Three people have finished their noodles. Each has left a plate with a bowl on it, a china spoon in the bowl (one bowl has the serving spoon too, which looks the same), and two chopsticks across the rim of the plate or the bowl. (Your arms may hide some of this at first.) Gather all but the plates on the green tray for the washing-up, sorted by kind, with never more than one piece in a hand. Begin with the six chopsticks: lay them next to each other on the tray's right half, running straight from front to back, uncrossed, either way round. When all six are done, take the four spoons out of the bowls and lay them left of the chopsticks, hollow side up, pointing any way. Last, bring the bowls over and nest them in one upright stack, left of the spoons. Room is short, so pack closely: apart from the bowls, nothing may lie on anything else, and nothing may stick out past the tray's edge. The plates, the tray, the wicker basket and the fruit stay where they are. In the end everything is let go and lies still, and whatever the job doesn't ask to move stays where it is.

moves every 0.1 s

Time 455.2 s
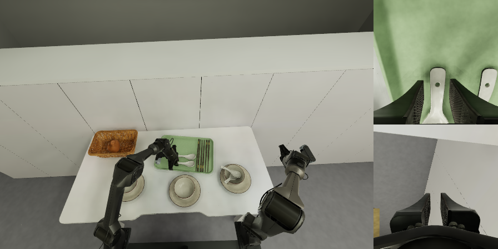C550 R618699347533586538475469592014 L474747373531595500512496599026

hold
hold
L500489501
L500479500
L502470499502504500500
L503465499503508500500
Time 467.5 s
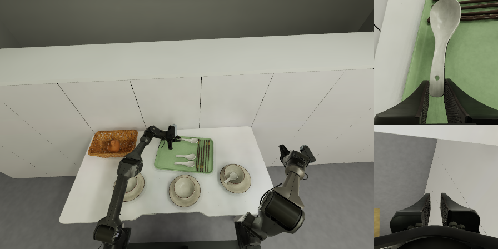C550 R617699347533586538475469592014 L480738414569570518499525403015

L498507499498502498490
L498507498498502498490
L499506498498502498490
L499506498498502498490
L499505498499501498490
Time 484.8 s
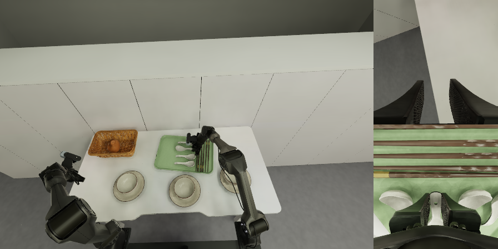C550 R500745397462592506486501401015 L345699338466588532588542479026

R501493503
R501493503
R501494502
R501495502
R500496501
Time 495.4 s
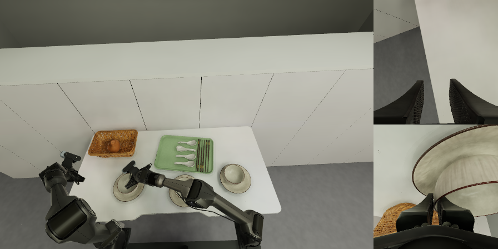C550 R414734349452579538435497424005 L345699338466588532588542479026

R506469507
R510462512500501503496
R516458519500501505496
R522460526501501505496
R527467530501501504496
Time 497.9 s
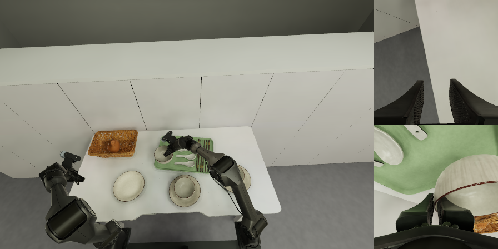C550 R462726390452580537436497423005 L345699338466588532588542479026

R504504509501502503496
R505503509501501503496
R505501510501502503496
R504500510501502502496
R503500509501502502496
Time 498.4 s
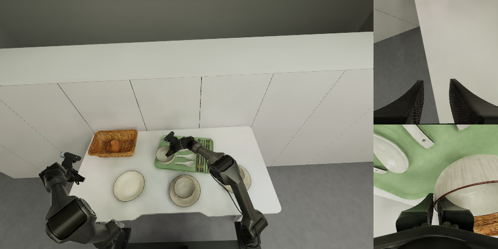C550 R464730391452580536436496423005 L345699338466588532588542479026

R503499509501502503496
R501496508502502503496
R500494507502502503496
R500494506502502503496
R500494505501502503496
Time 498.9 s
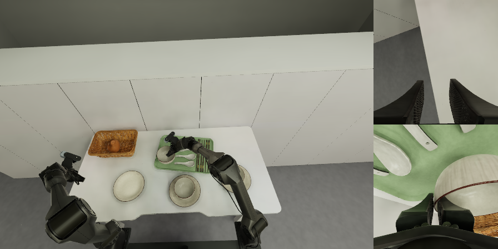C550 R465731392452580537436497423005 L345699338466588532588542479026

R500494505501502503496
R500493505501502502496
R500494505
R499494504
R499495503
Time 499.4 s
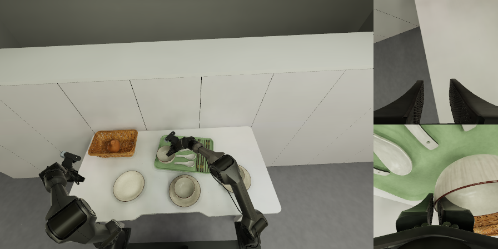C550 R465731393451579537435496424005 L345699338466588532588542479026

R499495502
R500497502
R500497501
R500498501
hold
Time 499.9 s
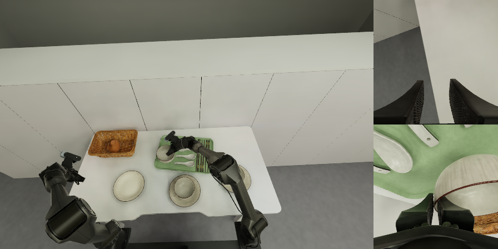C550 R465730393451579538435496424005 L345699338466588532588542479026

hold
R497506500500500499496
R494513500499500498496
R494516500498500497496
R495518498498499497496
R496515495498499497496
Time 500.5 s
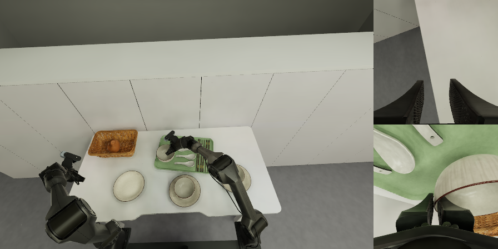C550 R464732395453579539433497426005 L345699338466588532588542479026

R497511494498498498496
R497508494498498498496
R498507495
R498507495
R498508494
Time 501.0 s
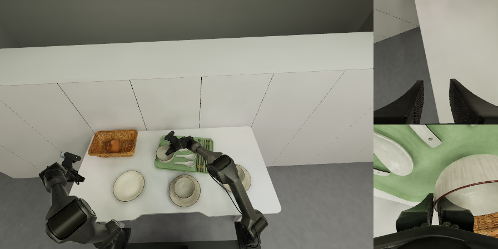C550 R464733395453579538434496425005 L345699338466588532588542479026

R499507495
R499505496
R500502498500500500514
R500501499500500500514
R500501500500500500510
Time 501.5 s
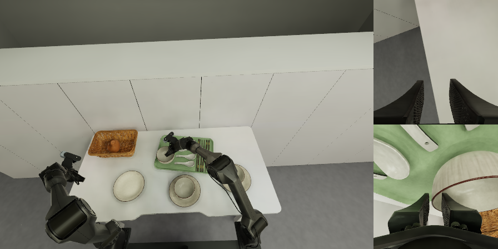C550 R463734394453580537434496425017 L345699338466588532588542479026

R501501499
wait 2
R502492499
R502482499
R503470498
R503463498
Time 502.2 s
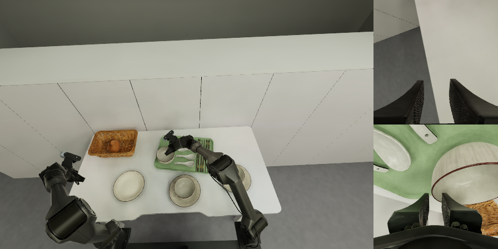C550 R463729394453580537434496425017 L345699338466588532588542479026

R514468492499500498500
R526478484498501497500
R534490478497502497500
R539498476496502496500
R540500478498502497500
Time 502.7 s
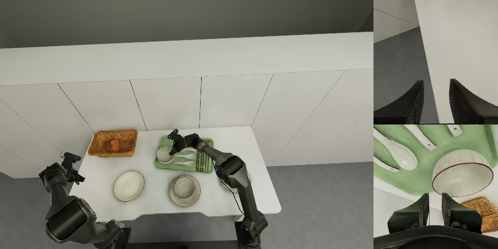C550 R473720386456582536433497426017 L345699338466588532588542479026

R539499479499502498500
R537498479499502498500
R537499479498502498500
R537500478498502498517
R537501477498503498517
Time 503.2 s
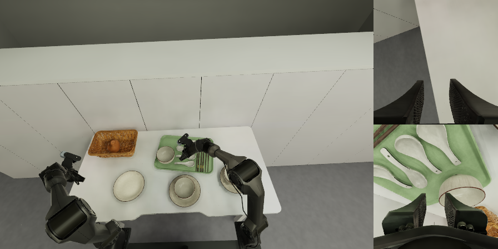C550 R489719376460585535432498427030 L345699338466588532588542479026

R537501477499503499509
R537501477499503499500
R537502477499502498500
R536503477498502498500
R537503477498503498500
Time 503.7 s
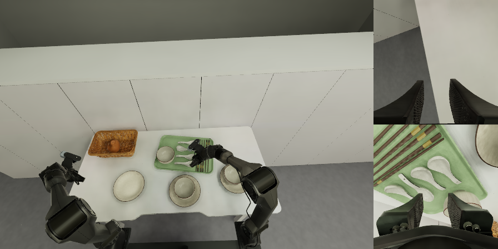C550 R504719366463586535430499429034 L345699338466588532588542479026

R537504477498503498500
R537504477498503497500
R536505476499502497500
R536505476499503497500
R537506475498502497500
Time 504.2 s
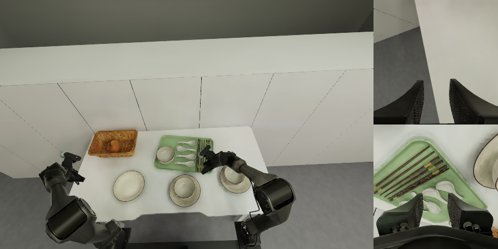C550 R519719357468588535427501431034 L345699338466588532588542479026

R537506476498503497500
R537507475498502497500
R536509473498502497500
R536510472497502497500
R533510474497502497500
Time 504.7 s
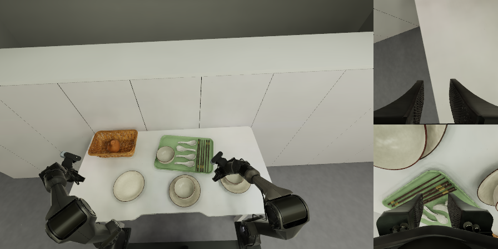C550 R534721348473589537425505434034 L345699338466588532588542479026

R528510476497502497500
R522509480497502498500
R514507486
R511508488498501499500
R510509489
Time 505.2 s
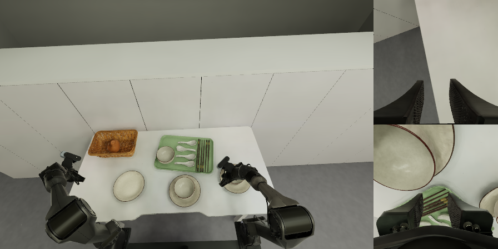C550 R542723342477590537424507435034 L345699338466588532588542479026

R510509489
R509507492498501499500
R507506493
R507506494
R508507493
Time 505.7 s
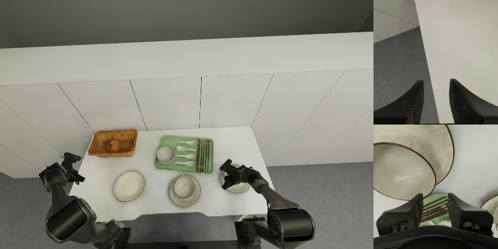C550 R545725339478591536424507436034 L345699338466588532588542479026

R508507493499501499500
R505505495
R503503497
R502502498
R501502498
R501502498
R501503498
R501503498
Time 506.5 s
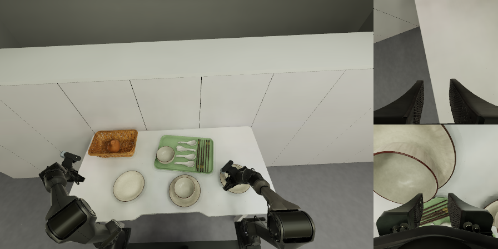C550 R547726338479591536423508436034 L345699338466588532588542479026

R500502498
hold
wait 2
R500513499
R501526499
R501528500499500500500
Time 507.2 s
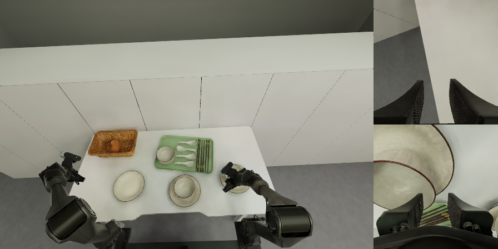C550 R547731337479591535423507436034 L345699338466588532588542479026

R502523501
R501512502
R501506501
R501502501
R500502500
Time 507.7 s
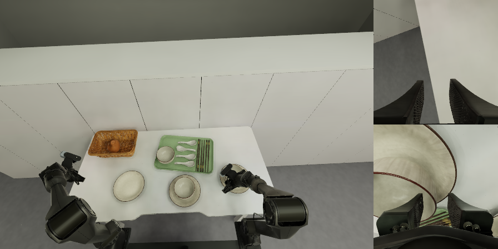C550 R547735338479591536423507437034 L345699338466588532588542479026

R500502499
hold
hold
hold
R500501500500500500466
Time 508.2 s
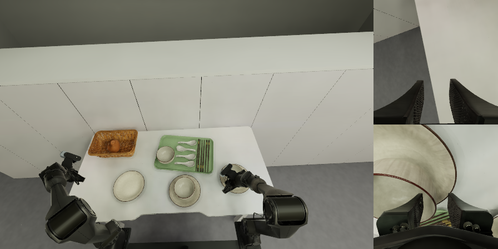C550 R547735338479591535423507437027 L345699338466588532588542479026

R500500500500500500466
R500500500500500500480
hold
hold
hold
R500489501
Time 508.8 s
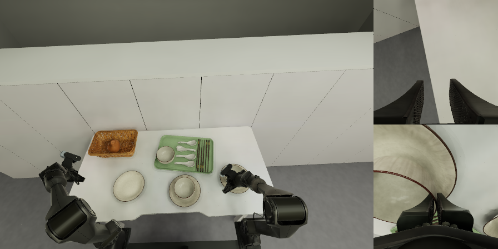C550 R547735338479591535423507437004 L345699338466588532588542479026

R500479501
R497468503501499500497
R494459507503498500497
R483463513504496499497
R472470516504494499497
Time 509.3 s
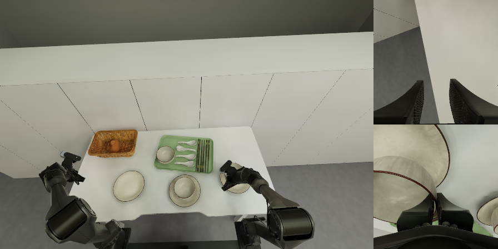C550 R544725338478592533424505435004 L345699338466588532588542479026

R465476518503494500497
R462479519503494500497
R461483519503493500497
R460485519503493500497
R460485520503493500497
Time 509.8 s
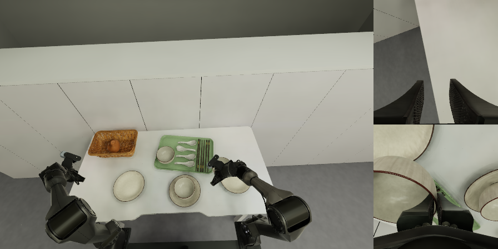C550 R528720343475592531430505429004 L345699338466588532588542479026

R459485520503494500497
R459485520503493500497
R459486519504493501497
R459486519504493501497
R458486519504493501497
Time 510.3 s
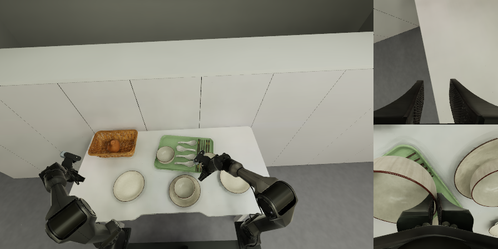C550 R512718349472592529437505423004 L345699338466588532588542479026

R458486519503493500497
R457486519503493500497
R458486518503493501497
R458486518504493501497
R458485518504493501497
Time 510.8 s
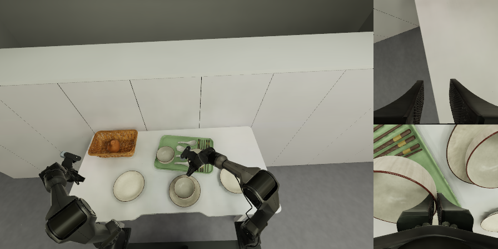C550 R495717355470592526444505417004 L345699338466588532588542479026

R457485518504493501497
R458485518503493501497
R458485518503493501497
R457485517503493501497
R457485517504493501497
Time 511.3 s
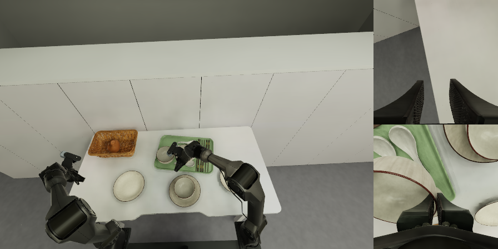C550 R478716361468592523451505413004 L344699338466588532588542479026

R457485517504492501497
R458485517504492501497
R458485517504492501497
R459484516504492502497
R472485511504494502497
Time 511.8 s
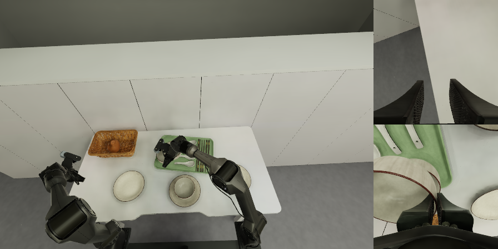C550 R462715367466592521459505409004 L344699338466588532588542479026

R475486509504495502497
R475486509503495501497
R473486510503495502497
R480485507503496502497
R487490504504497502497
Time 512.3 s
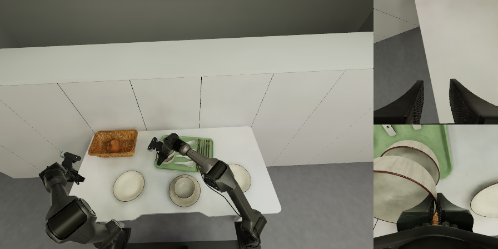C550 R454716370466592519463505407004 L344699338466588532588542479026

R492494503504498502497
R493495503504498502497
R493495504504498503497
R493496504504498503497
R493495504504498503497
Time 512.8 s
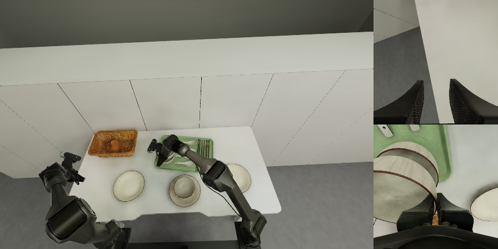C550 R453720369466592518464505407004 L344699338466588532588542479026

R493495504504499503497
R493493504504499503497
R494490504504499503497
R494487504504499503497
R494486503504499503497
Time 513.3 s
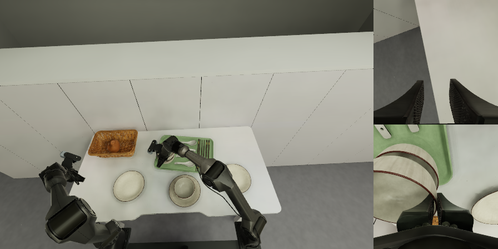C550 R453722370466592518464505407004 L344699338466588532588542479026

R494486503504499503497
R494486503504499503497
R495487503504499503497
R496488503503499502497
R498489502502499502497
